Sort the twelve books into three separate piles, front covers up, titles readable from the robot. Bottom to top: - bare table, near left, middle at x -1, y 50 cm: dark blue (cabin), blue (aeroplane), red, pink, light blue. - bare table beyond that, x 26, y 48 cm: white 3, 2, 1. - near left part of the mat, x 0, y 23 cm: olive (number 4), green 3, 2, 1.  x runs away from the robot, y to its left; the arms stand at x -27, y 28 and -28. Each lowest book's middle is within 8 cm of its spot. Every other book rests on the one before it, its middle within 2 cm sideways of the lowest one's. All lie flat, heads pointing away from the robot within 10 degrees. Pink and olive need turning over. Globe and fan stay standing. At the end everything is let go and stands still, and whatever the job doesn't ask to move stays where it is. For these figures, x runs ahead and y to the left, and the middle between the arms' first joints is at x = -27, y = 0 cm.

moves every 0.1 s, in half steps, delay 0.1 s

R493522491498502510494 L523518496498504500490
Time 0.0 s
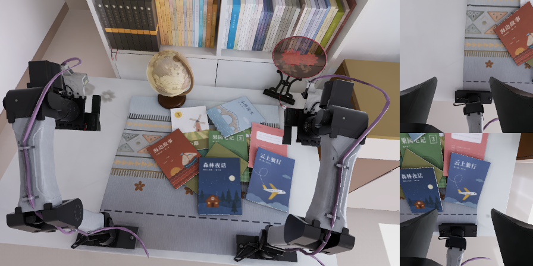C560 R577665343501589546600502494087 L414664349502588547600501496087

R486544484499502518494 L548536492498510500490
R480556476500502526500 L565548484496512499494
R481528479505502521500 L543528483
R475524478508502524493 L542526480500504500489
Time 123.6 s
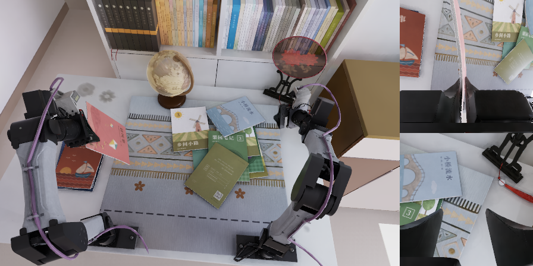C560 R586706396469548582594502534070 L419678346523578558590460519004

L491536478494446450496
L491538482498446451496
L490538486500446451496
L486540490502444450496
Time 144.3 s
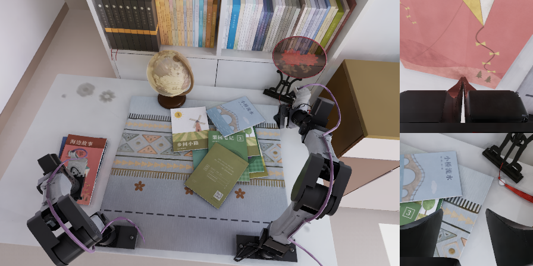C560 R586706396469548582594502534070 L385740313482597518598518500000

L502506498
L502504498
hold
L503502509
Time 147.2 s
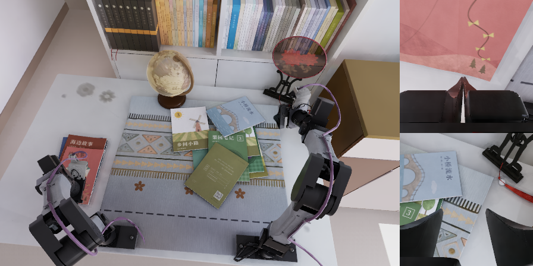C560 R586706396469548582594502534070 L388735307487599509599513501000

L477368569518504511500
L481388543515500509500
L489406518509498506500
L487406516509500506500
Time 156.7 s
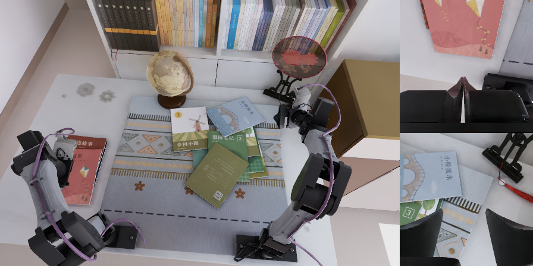C560 R586706396469548582594502534070 L386709315483597519598517499000

L470556448500476500500
L480572438495476495500
L486576437495476495500
L490572438495476495500
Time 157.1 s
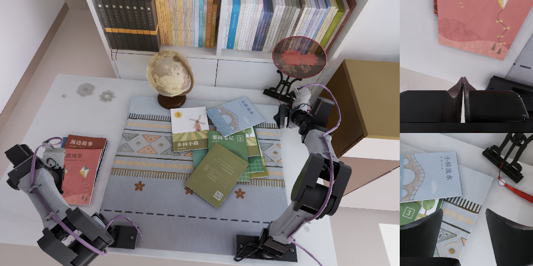C560 R586706396469548582594502534070 L379717307478596517597520516000

L500582462495486495500
L507586485497496495500
L515586494495500491500
L519564493494500489500
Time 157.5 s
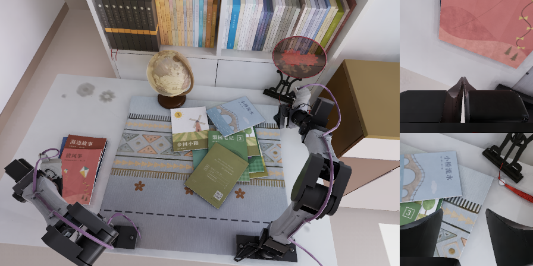C560 R586706396469548582594502534070 L376727304475595517595521522000

L522544491493500491500
L517544495495500493500
L517554497495500493500
L521558495493500491500
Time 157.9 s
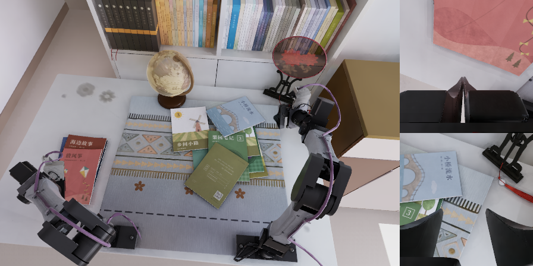C560 R586706396469548582594502534070 L376731305475595517595521522000

L524550492493500491500
L523544494495498491500
L521542495495498493500
L523544494493498491500
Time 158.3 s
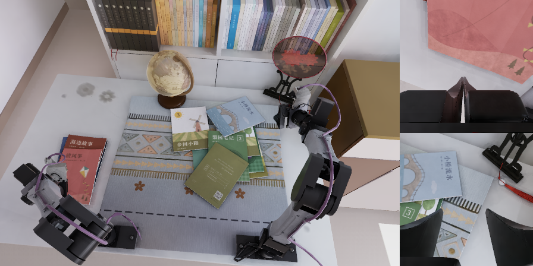C560 R586706396469548582594502534070 L376735305475595517595521522000

L524544492493500491500
L522542491493498493500
L524542492495498493500
L524536492493498493500
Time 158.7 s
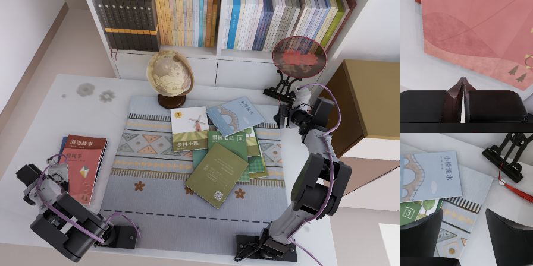C560 R586706396469548582594502534070 L376738306476596517595520522000

L524532490493498491500
L522526489493498493500
L520524489495498493500
L520524489495498493500
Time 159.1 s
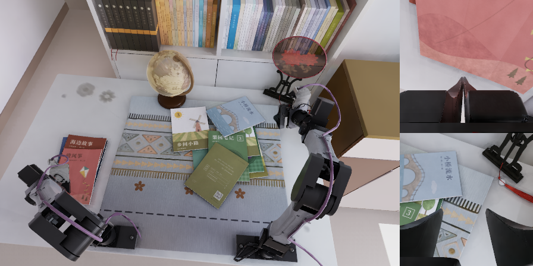C560 R586706396469548582594502534070 L376739306477596516596520522000

L520524489495500493500
L517520493495500495500
L511510496
L505504497
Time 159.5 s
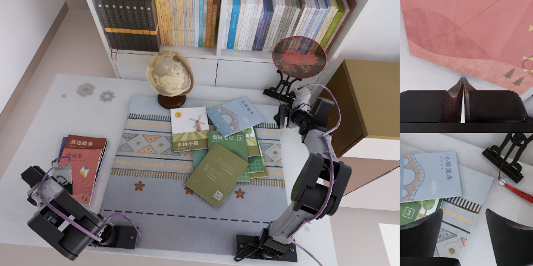C560 R586706396469548582594502534070 L379742305479597515596517521000

L501502496
hold
hold
L498500510
L499500520
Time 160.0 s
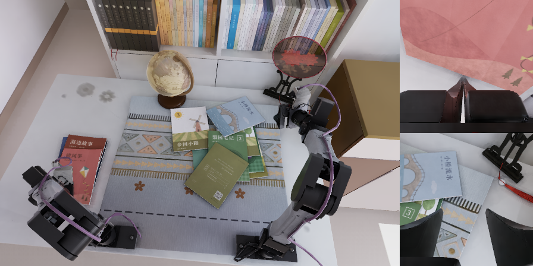C560 R586706396469548582594502534070 L379742305479597514596517521000

L499498530
L494494539
L494492550
L494492560509498497500
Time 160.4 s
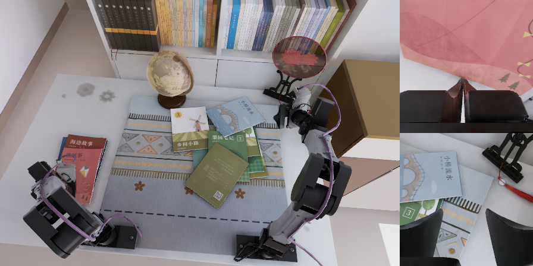C560 R586706396469548582594502534070 L379743307478597509596520520000

L496492562512498498500
L496492560513498496500
L499492557513498496500
L499492553513500496500
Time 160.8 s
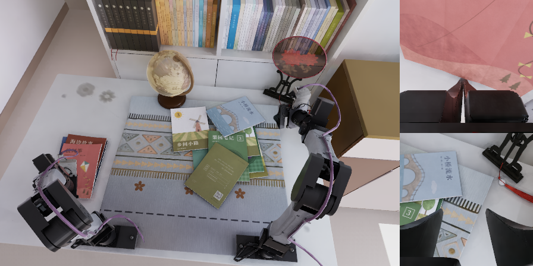C560 R586706396469548582594502534070 L379743312477597508596521520000

L500490551513500496500
L500490549513500496500
L500490551513500496500
L498490546513502496500
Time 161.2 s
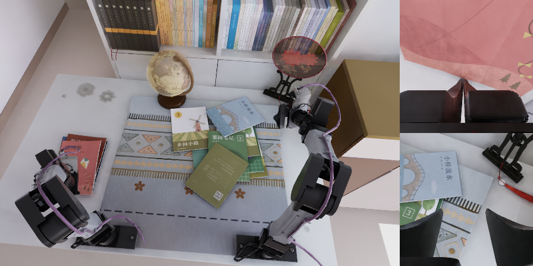C560 R586706396469548582594502534070 L379743315477597508596521521000

L497492542513502496500
L498492538513502496500
L498492536513502496500
L498490536513502496500
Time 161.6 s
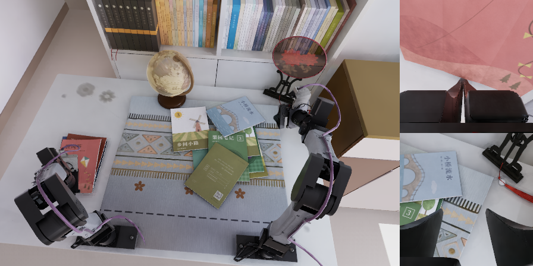C560 R586706396469548582594502534070 L379743316477597508595521522000

L498490536513502496500
L498490536513504496500
L498492536513504496500
L498492536513504496500
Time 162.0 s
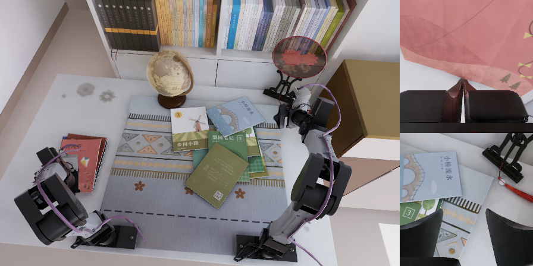C560 R586706396469548582594502534070 L379743316477597509595521522000

L499492530511502496500
L501494520509502497500
L501498508
hold
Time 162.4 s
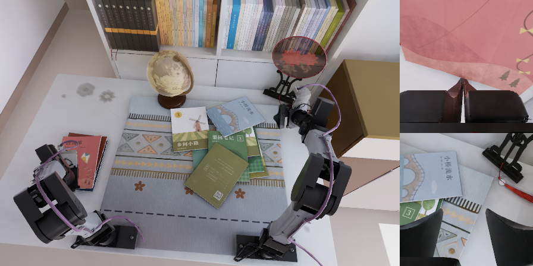C560 R586706396469548582594502534070 L379742321479597514596518522000

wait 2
L500494490
L499490482
L498460473
L497430467
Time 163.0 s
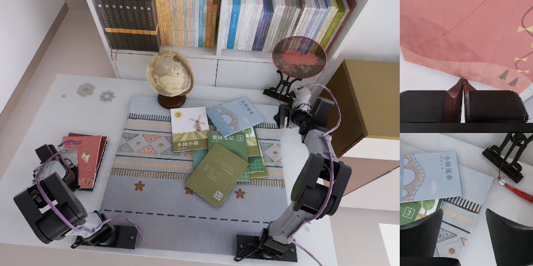C560 R586706396469548582594502534070 L381741319482597514597515521000

L486396471501500506500
L477374482502500511500
L478386486502500511500
L480406489500500510500
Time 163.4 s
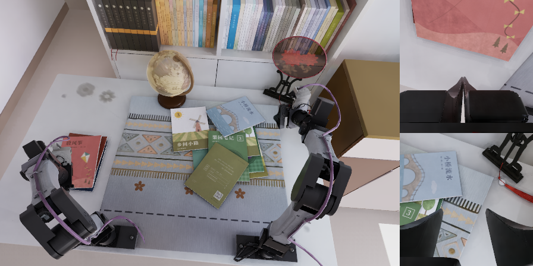C560 R586706396469548582594502534070 L381723317483597515597514521000

L485420483498500510500
L485422481497498508500
L485444481496498510500
L485468483498498510500
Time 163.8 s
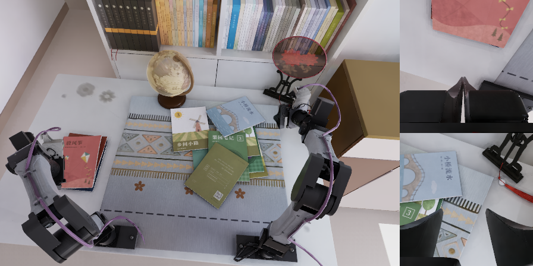C560 R586706396469548582594502534070 L380711318482597516597514521000

L489488478495498507500
L491492478495498505500
L491492478495498505500
L491492478495498507500
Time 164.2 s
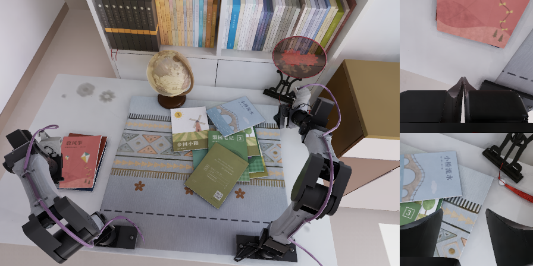C560 R586706396469548582594502534070 L380711317482597516597514521000

L491492482495498507500
L492494487495498505500
L494498489
L495500495
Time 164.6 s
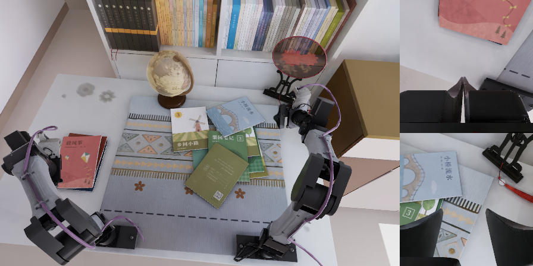C560 R586706396469548582594502534070 L380710315480597515596516521000

L496500497
hold
hold
hold
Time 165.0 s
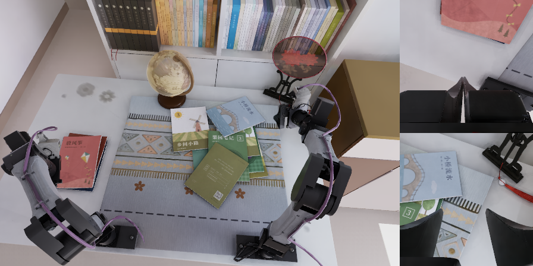C560 R586706396469548582594502534070 L379710315479597514596518521000

hold
L516504527501500496500
L534508552501500494500
L547512571500498490500
L540512555500494490500
L540512555501496492500
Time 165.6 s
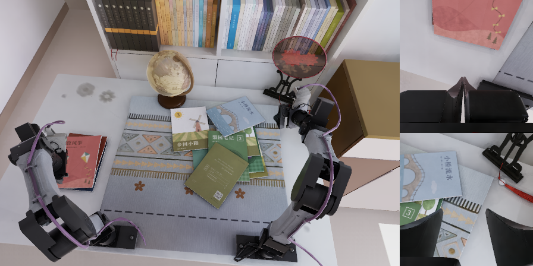C560 R586706396469548582594502534070 L384711323483597514597515518000

L547510562501500492500
L555512574501506492500
L540512555501502494500
L541512557503506494500
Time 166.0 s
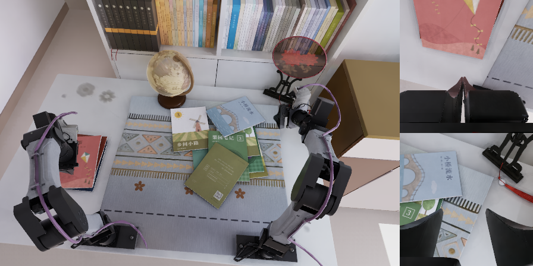C560 R586706396469548582594502534070 L391712332486598515598512514000

L546510566505512497500
L554512580507520497500
L544512556503514496500
R496502501495502507500 L544512556503516494500
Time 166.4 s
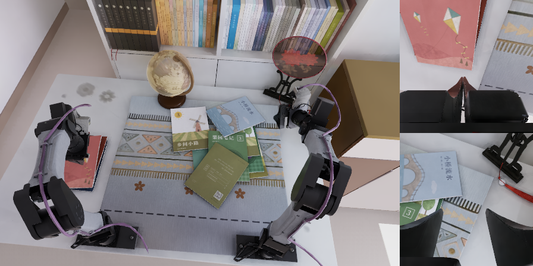C560 R586706396469548582594502534070 L397713342488598518599511505000

R491504503489502516500 L550510565505520495500
R489502506486504524500 L560512577507526495500
R492494513493504519500 L549512557505520495500
R490490513492504521500 L552512555505520495500
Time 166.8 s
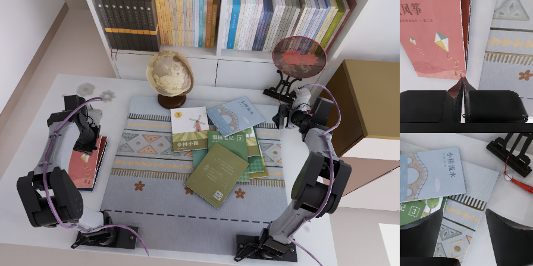C560 R585708396467551579594512532070 L403714352490597522599512494000

R488492512490504525500 L559512560505524495500
R486494514487506528500 L571514572507530495500
R488494512490504523500 L556514552503522494500
R488494510490504523500 L557514550505522493500
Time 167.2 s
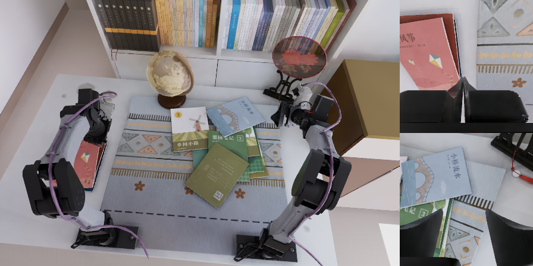C560 R583709397464553577593525527070 L410714361493596527598512483000

R488492512490504525500 L564512557507524493500
R488494512487506528500 L578512568507530493500
R490494511490504523500 L563514547503524492500
R490494511488504522500 L564514545505522493500
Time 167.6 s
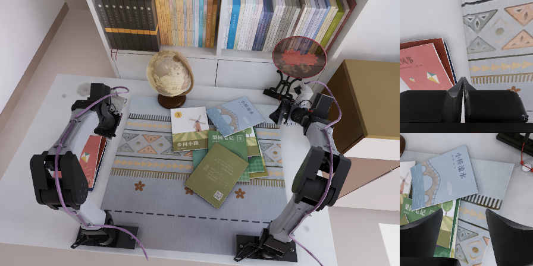C560 R582709397460554574590537522070 L418715370497595532596512473000

R488492510486504522500 L571514550508522491500
R488492512486506526500 L585514563508526491500
R492492511491506521500 L570516542503522492500
R492494511489506520495 L570516540503520492500
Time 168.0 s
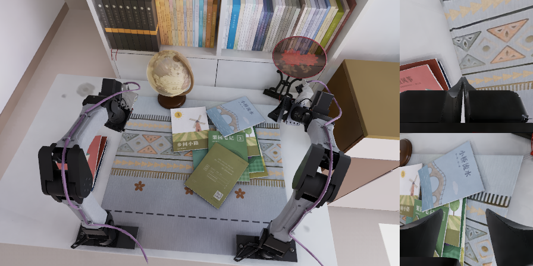C560 R580710398457555571586548516070 L426715378502593536593512465000

R490494511486506522495 L576514545506520491500
R490496513484506526500 L588514555508522489500
R492496511489504520500 L573516536504518490500
R492496511489506520500 L574518532504516490500
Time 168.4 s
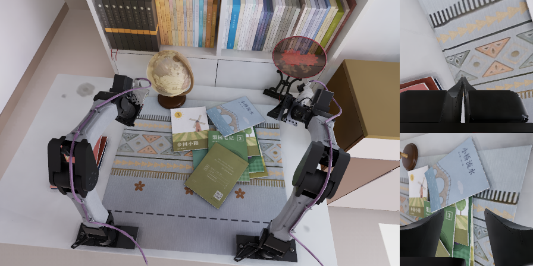C560 R579710398453557568582557508066 L435716385507591540590511458000

R490494511486506522500 L581516538506516491500
R492494511484508524500 L596516546508518489500
R494494511489506518500 L578518531504514490500
R494494509487506518500 L579520527502512488500
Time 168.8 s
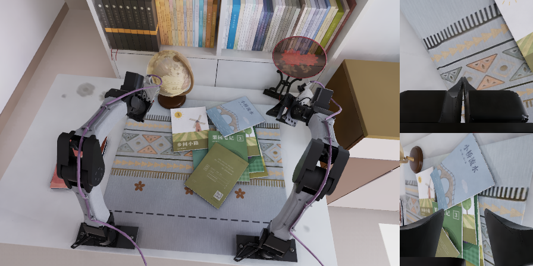C560 R578711399451558565576565500066 L445716392513589545587512452000

R494494511485506520500 L584518532504510487500
R494496513482508523500 L599518539507512485500
R496496512489506518500 L583520524500510488500
R496496510487508518500 L584520522500508488500
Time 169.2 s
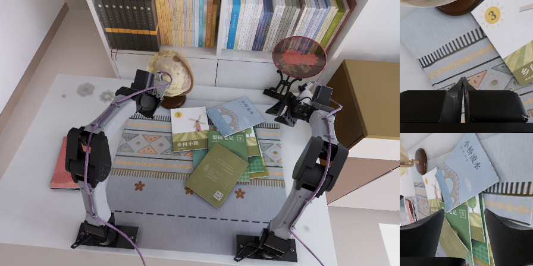C560 R577712399448559561569571490066 L456716398518586548585511448000

R496496510485508520500 L587520526502506486500
R498496512482510521500 L601520529505508485500
R498498512487508518500 L584522518500506488500
R500498510485508518500 L585522516500506488500
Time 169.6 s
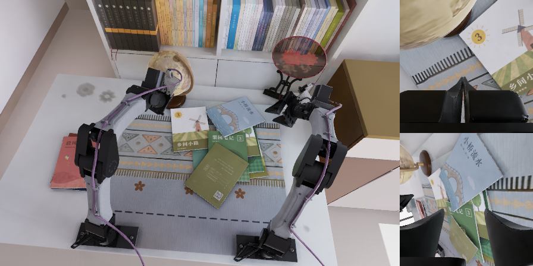C560 R576712400445561558562575480066 L466717404523583551583510446000

R500496510483508517500 L590522521502506486500
R500496512481510519500 L603522525505506485500
R502496512487508516500 L585524512500506488500
R502498512487508516495 L586524510500504488500
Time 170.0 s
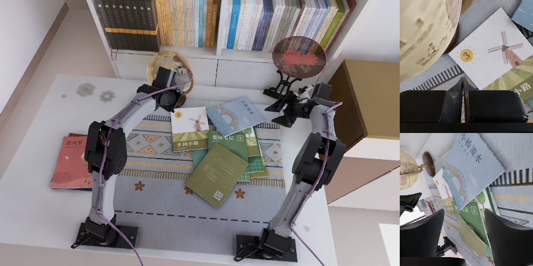C560 R576713400443562554555577469066 L478717409528579554583509444000

R502498511483510517495 L591522515502502486500
R504500513481512519500 L604522519503504484500
R504500511486510514500 L584526508500504488500
R505498509492506509500 L584528506500502488500
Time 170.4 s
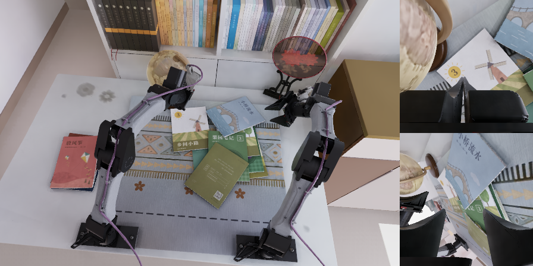C560 R575713401441563550548578459061 L489717412534575557582506443000

R505494507497502506500 L588526508502500488500
R507494507 L597524514502500486500
R507498507 L585528504500502490500
R505500505 L573528500499502492500
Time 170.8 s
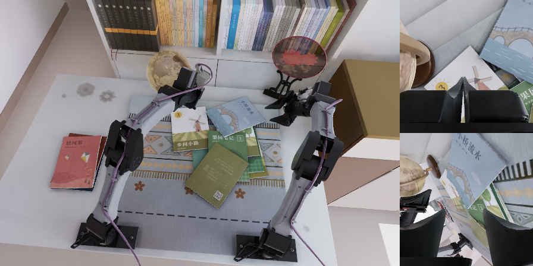C560 R576713402441563550547577457061 L501717415539571559582503442000

R506500503 L563526500499500492500
R504498501 L561524502501500492500
R502496500 L557526499499500492500
L551528496
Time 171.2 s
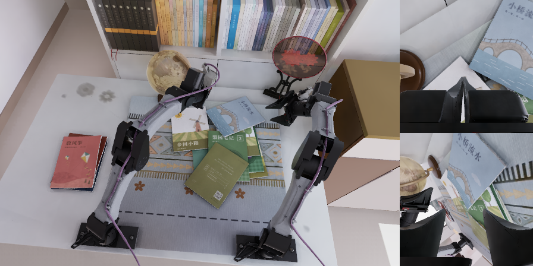C560 R576713402440562550546578457061 L508717417542568561582501442000

L545528495
L542528493496500497500
L538532490496500497500
L538534490
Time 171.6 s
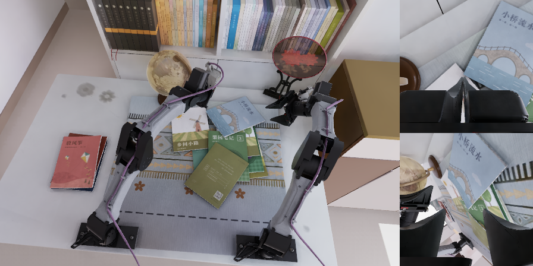C560 R576713402440562550546578457061 L511717418543566562582501442000

L540532490496500497500
L534530491
L528530488
L524530490
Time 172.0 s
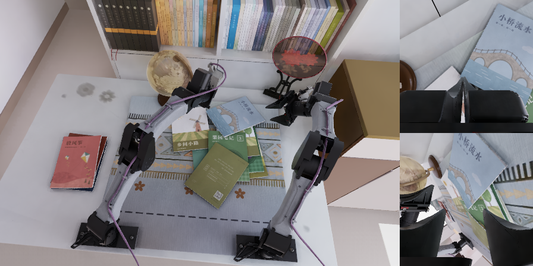C560 R576713402440562550546578457061 L514717418543565562582500443000

L522532487
L522532487
L518530489
L511518494
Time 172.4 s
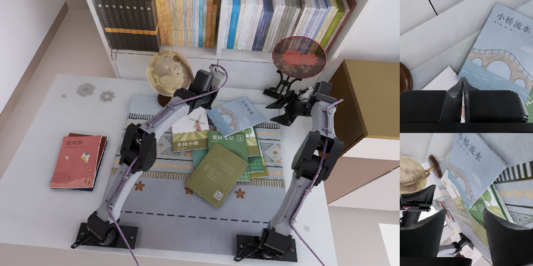C560 R576713402440562550546578457061 L516721417543567561582499442000

L504504499
L500496502
L500496502
hold
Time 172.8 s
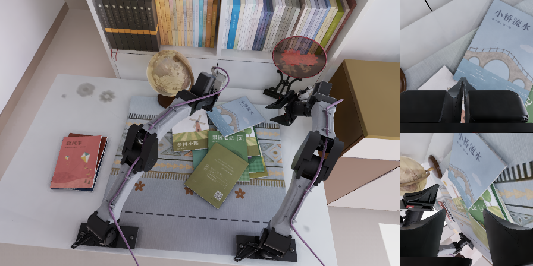C560 R576713402440562550546578457061 L517721417543567560582499442000

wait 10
R498530502509504510500 L502524498
R493558503515506517500 L504548499
R484572485510508526500 L500572490498502502500
R478564484499506520500 L496580485493502505500
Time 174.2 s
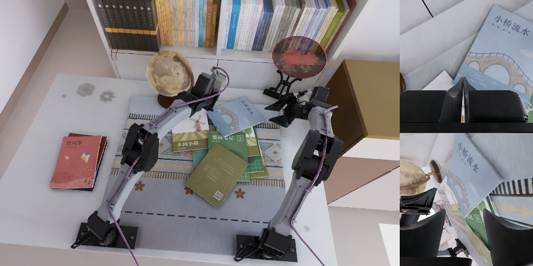C560 R576723404439555557542583464061 L518725418545563563582499443000

R475548494496502513500 L494574485493502505500
R475542504497500506500 L498562489
R476552500495500505500 L496572485493502505500
R473562492489498506500 L496578485491502505500
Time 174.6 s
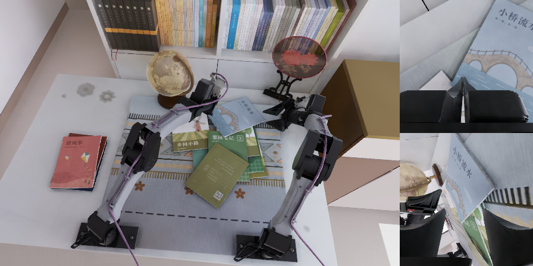C560 R576727406439552560539586466061 L518731419545562563582499442000

R476562488487498506500 L496580485491502507500
R479552491491498505500 L495580483491502507500
R483542491493500503500 L495570483491502507500
R481538491493500503500 L495560483491502507500
